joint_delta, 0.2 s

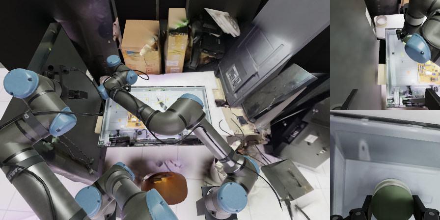R joints -42 -153 -33 -84 91 40, 676 252 85, 0 0 -100, 13 -99 0, 54. L joints -47 -54 -109 -84 71 40, 380 362 472, 51 1 -86, -1 -100 -1, 88. Camera -88 6 1106, 53 -4 -85, -3 -100 2

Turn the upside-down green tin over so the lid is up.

R500500500500500500460
